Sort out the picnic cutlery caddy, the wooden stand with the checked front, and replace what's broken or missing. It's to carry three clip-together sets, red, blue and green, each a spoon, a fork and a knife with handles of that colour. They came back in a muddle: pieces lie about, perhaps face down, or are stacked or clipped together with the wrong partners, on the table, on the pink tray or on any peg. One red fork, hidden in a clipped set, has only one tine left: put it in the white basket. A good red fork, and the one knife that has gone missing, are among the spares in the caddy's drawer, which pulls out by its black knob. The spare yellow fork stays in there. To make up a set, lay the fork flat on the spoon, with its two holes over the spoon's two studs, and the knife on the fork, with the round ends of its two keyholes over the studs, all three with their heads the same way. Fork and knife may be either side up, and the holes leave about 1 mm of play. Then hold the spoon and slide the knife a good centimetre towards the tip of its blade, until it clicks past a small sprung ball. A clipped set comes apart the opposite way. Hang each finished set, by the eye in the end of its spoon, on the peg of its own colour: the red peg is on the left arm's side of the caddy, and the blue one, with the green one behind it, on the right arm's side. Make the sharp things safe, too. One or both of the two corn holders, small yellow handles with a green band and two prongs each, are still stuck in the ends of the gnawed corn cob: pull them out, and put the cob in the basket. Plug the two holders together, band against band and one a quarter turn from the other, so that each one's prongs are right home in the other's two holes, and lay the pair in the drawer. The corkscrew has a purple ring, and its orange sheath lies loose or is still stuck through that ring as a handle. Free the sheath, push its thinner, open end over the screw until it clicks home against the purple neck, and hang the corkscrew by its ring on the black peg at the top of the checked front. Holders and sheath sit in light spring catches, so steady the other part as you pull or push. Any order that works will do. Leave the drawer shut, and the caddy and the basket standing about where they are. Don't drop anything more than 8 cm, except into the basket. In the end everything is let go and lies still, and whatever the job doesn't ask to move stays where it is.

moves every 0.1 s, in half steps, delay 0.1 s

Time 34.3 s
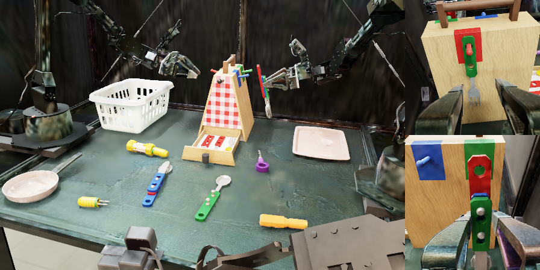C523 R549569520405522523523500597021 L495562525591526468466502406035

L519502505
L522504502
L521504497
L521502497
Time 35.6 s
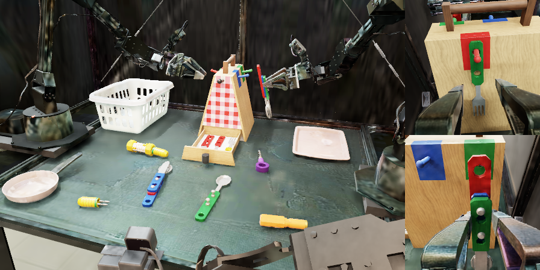C523 R549569520405522523523500597021 L500563525592525469468501405035

hold
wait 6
L517506496
L529512491498498501500
L534512486
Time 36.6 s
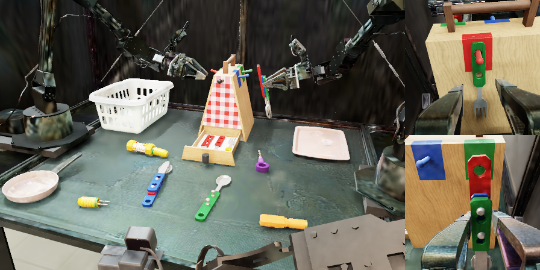C523 R549569520405522523523500597021 L502563525592524469468500405035

L530510489
L524506496
L519504499
L517504496
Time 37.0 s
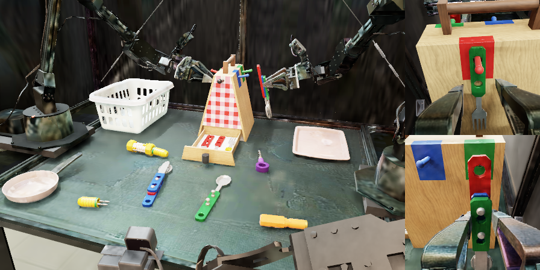C523 R549569520405522523523500597021 L507565523592524469468499405035

L517504496
L516502496
L516502496
L511502499
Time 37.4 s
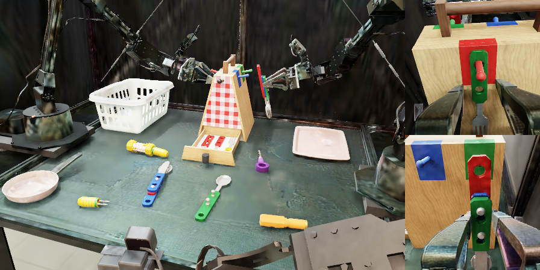C523 R549569520405522523523500597021 L510566523592524469468499405035

L506500500
hold
hold
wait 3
L500498500500500500465
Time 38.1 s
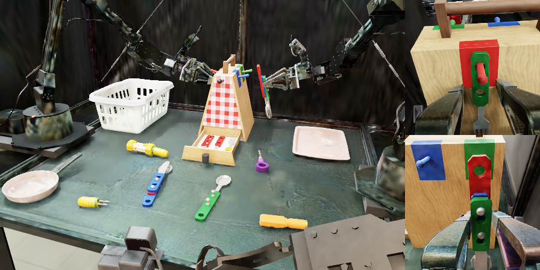C523 R549569520405522523523500597021 L511566523592524469469499405035

L500500498500500500465
L500498500500500500479
L500500498500500500482
L500500498500500500482
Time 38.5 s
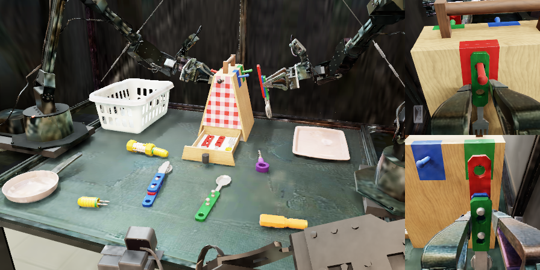C523 R549569520405522523523500597021 L511566523592524469469500405019

L500498498500500500482
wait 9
L496496501
L489496503
L486494507
L482492508
L477490511
L481494512
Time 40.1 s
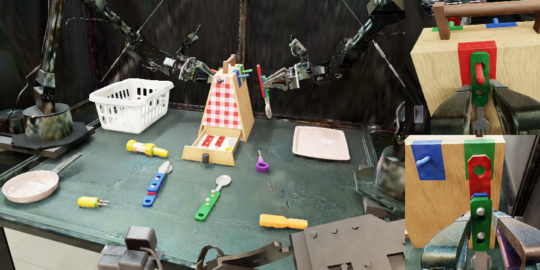C523 R549569520405522523523500597021 L510565522592525469468500405019

L485494509
L490496506
L490498506
L492498506
L492498506
L493498504
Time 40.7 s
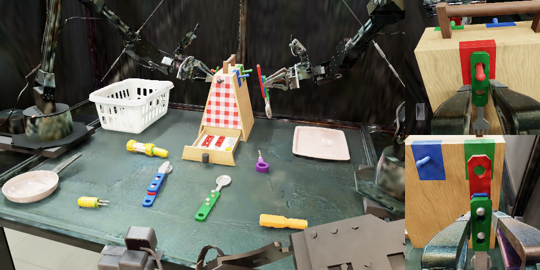C523 R549569520405522523523500597021 L509565523592524469468500405019

L495500503
L497500503
hold
hold
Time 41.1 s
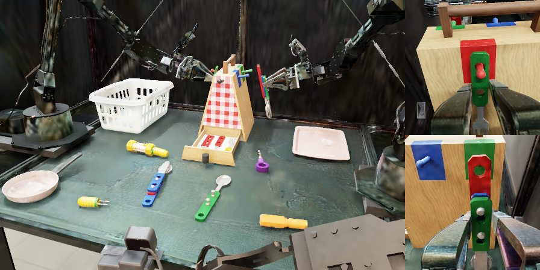C523 R549569520405522523523500597021 L508565523592524469468500405019

hold
L491496504
L484494506
L475494508
L473494508
L482494506
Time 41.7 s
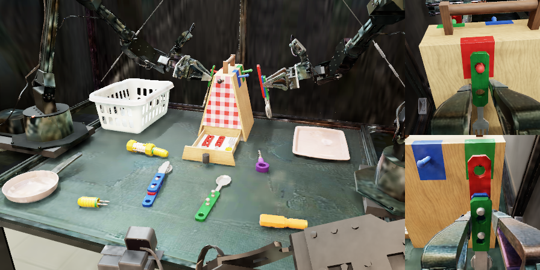C523 R549569520405522523523500597021 L504564524592525469468500405019

L484494506
L485498502
L483498502
L485498502
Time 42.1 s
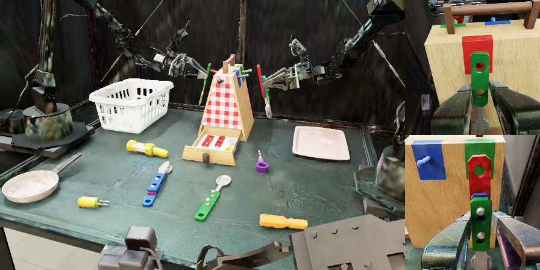C523 R549569520405522523523500597021 L502563525592524470469500405019

L485498502
L485500502
L491500502
L496504501
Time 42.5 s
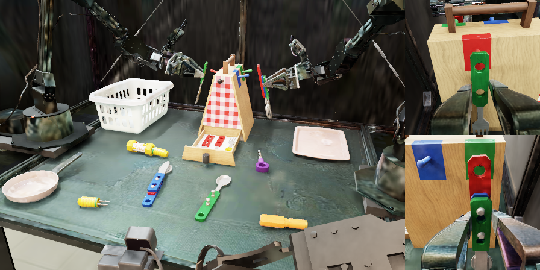C523 R549569520405522523523500597021 L499562526592524470469500405019

L499506498
L500506500
L500506498
L500506498
L500504498
L500504500
L500504498
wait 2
L493502471509510504490
L486504441518520509490
L489496444518520509490
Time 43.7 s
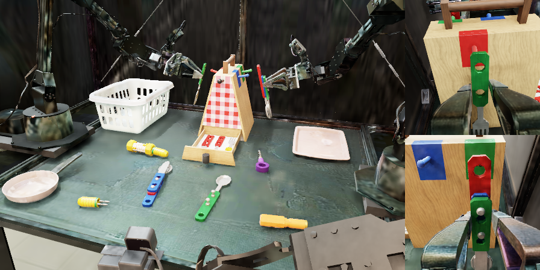C523 R549569520405522523523500597021 L497563523590528467465503406019

L489492431522522510490
L486496424524524510490
L489494437521520507490
L488496433521522507490
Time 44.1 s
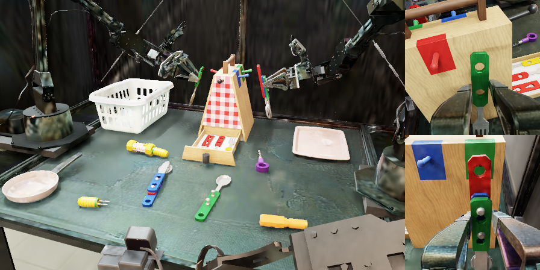C523 R549569520405522523523500597021 L495562513584537460454511412019

L483498428522524510490
L488496441518520509490
L488496435520522509490
L485500428524524510490
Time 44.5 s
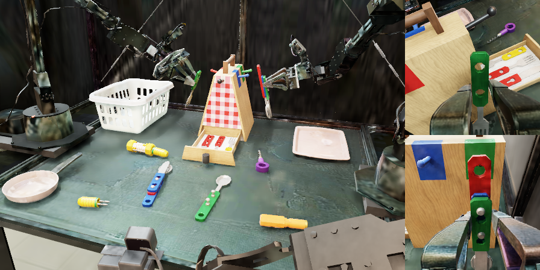C523 R549569520405522523523500597021 L493562502576547455442518421019

L490498440521520507490
L491500436520522509490
L489504431524524512490
L494498443521520507490
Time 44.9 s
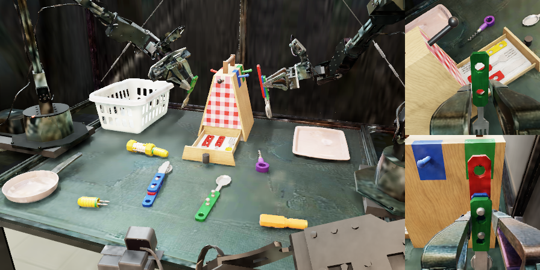C523 R549569520405522523523500597021 L490563491566557452431523432019

L499498438521522505490
L500500434525524506490
L504498443519520505490
L505500437521522505490
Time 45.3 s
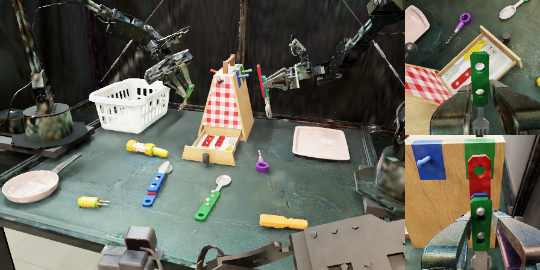C523 R549569520405522523523500597021 L489565480555568451420526445019

L508502436525522506490
L508504444521520505490
L512508437521522505490
L514516436523522508490
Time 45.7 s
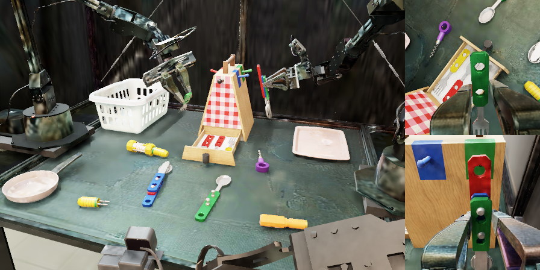C523 R549569520405522523523500597021 L488565469545576453413527460019

L513514441519520507490
L516518436521522505490
L521520435523522508490
L520518439519520505490
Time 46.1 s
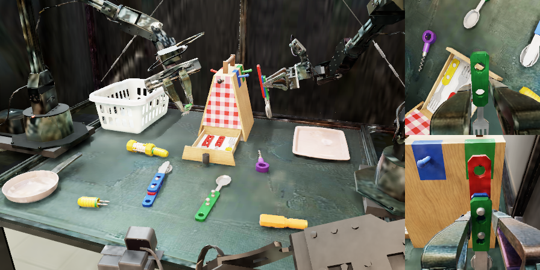C523 R549569520405522523523500597021 L489569459535584458407526474019

L521522433519522505490
L525526432521524507490
L526524437521522507490
L523524432521522505490
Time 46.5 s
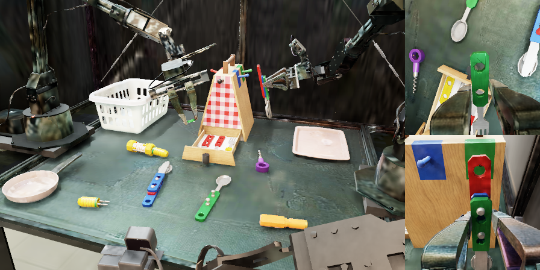C523 R549569520405522523523500597021 L492573448524590465403522490019

L528528431521522505490
L529526435519520505490
L528526431519522507490
L529528427521522507490
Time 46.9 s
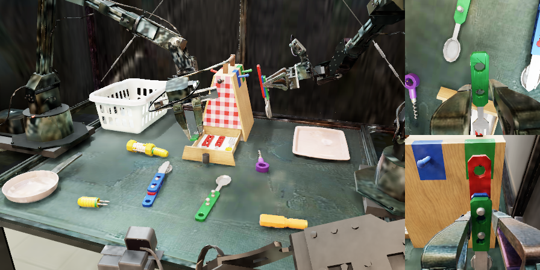C523 R549569520405522523523500597021 L495579437515596474401516505019

L528526431519520505490
L526524428519522505490
L529524427519524505490
L526522430517522504490
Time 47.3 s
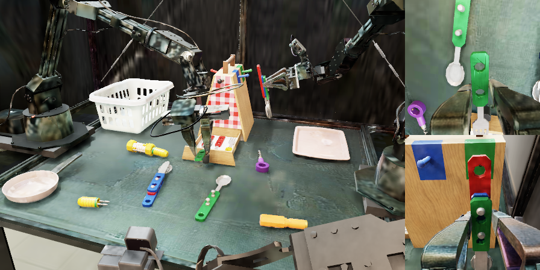C523 R549569520405522523523500597021 L499585426506599485402508519019

L525520432517520504490
L524516438516518504490
L520512445514516501490
L518508453510514501490
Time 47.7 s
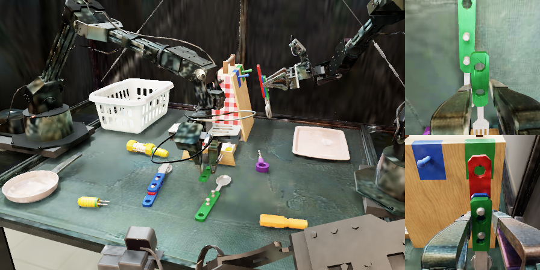C523 R549569520405522523523500597021 L502591416499600497405500531019

L516500463506510500490
L513502474503506497490
L510506484500504494490
L509506490498502493490
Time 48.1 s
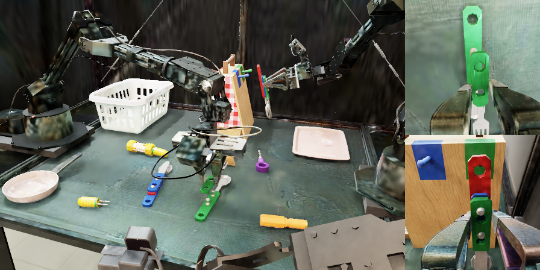C523 R549569520405522523523500597021 L504594411496600502406496535019

L507506489497502495490
L504510491
L504510491
L504508491
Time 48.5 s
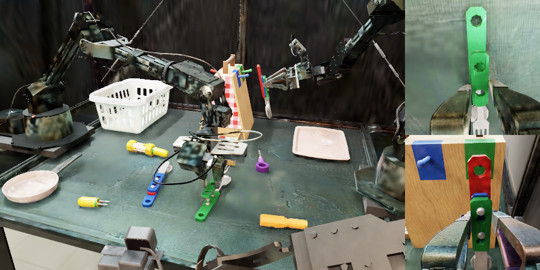C523 R549569520405522523523500597021 L504596411497600501406497535019

L504500491
L504498493
L502496492
L502494492
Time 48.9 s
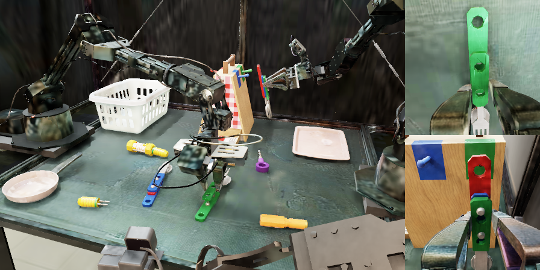C523 R549569520405522523523500597021 L504598411497600501406497535019

L502494492
L502494492
L502494492
L501494494
L501494494
L501494496
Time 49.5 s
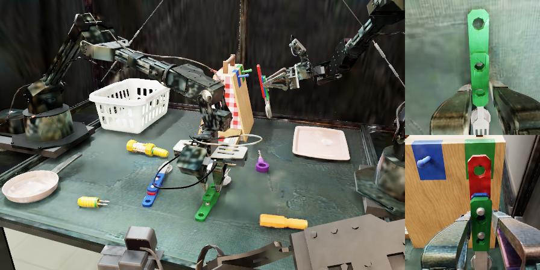C523 R549569520405522523523500597021 L504598410498600501407498536019

L502494499
L502494499
L502494500
L502496500
L502496500
L502496500
L502496500
L502496499
L502496500
L502496499
L502496499
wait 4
L499500504
L497504505500500502490
L496504507
L497504505
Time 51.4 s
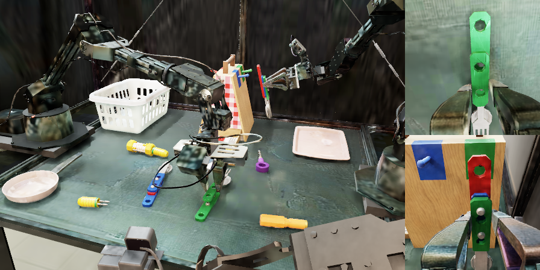C523 R549569520405522523523500597021 L505597410498600500407498536019

L499504506
L499504506
L498504508
L499504506
L501500504
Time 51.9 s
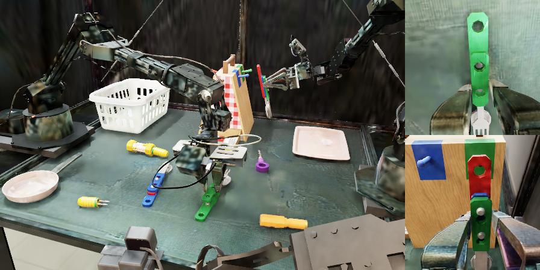C523 R549569520405522523523500597021 L504598410498600500407498536019

L501500504
hold
hold
hold
